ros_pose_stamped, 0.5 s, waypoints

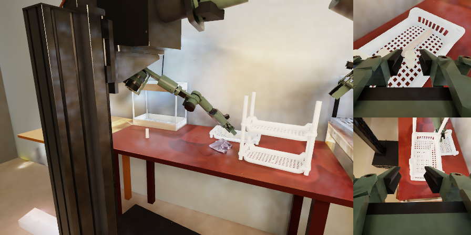R 342 -587 335, -5 60 -80, 100 7 -1, 46. L 597 -158 50, 56 -46 -69, -65 -76 -1, 32. Camera -568 -495 429, 82 51 -24, 53 -85 1
right_pose: {position: {x: 0.3416, y: -0.5867, z: 0.3352}, orientation: {x: -0.649, y: -0.691, z: -0.214, w: 0.237}}
right_gripper: {position: 0.0458}
left_pose: {position: {x: 0.5973, y: -0.1578, z: 0.0495}, orientation: {x: 0.861, y: -0.319, z: 0.374, w: 0.132}}
left_gripper: {position: 0.0320}

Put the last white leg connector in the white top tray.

right_pose: {position: {x: 0.3416, y: -0.5872, z: 0.3329}, orientation: {x: -0.650, y: -0.689, z: -0.217, w: 0.234}}
right_gripper: {position: 0.0461}
left_pose: {position: {x: 0.5878, y: -0.1520, z: 0.0695}, orientation: {x: 0.862, y: -0.316, z: 0.373, w: 0.130}}
left_gripper: {position: 0.0333}
